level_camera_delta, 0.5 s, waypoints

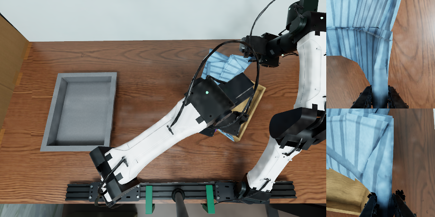R 314 564 407, -27 91 32, 14 -29 95, 11. L 115 547 164, 13 98 17, -32 20 -92, 12. Camera 799, -3 94 35, 100 3 0

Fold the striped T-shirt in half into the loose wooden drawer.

R573492519511517483489 L544505553512518493488
